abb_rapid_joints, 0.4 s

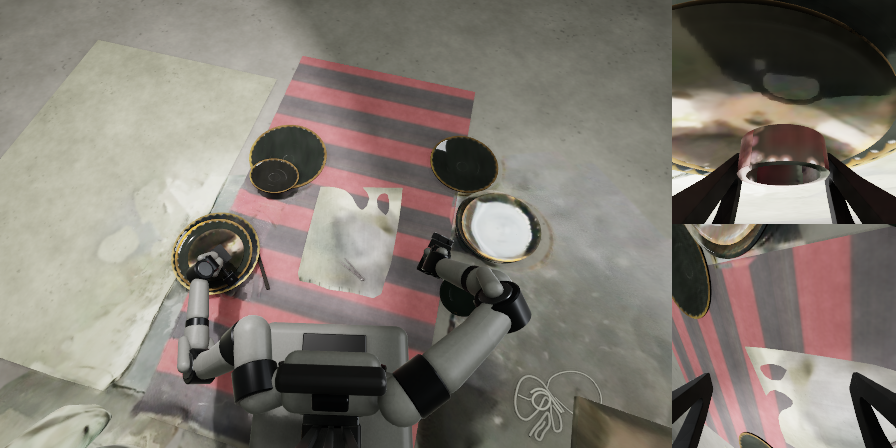R joints -91 46 -122 -92 -122 -28 -17, 426 -329 243, 56 -26 -79, -71 34 -62, 87. L joints 11 43 14 -100 -94 -42 -53, 427 460 89, 32 34 -88, -71 70 1, 50. Camera -25 -8 1389, 43 1 -90, 3 -100 0
T_ROB_R: MoveAbsJ [-91.3,45.6,-122.3,-92.1,-121.9,-28.5,-16.8], vmax, fine, tool0;
T_ROB_R: g_MoveTo 86.7;
T_ROB_L: MoveAbsJ [11.0,43.3,14.4,-100.2,-93.9,-42.3,-52.6], vmax, fine, tool0;
T_ROB_L: g_MoveTo 50.3;

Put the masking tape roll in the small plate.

T_ROB_R: g_MoveTo 88.0;
T_ROB_L: MoveAbsJ [0.8,40.2,7.9,-85.6,-100.9,-40.0,-44.7], vmax, fine, tool0;
T_ROB_L: g_MoveTo 39.8;
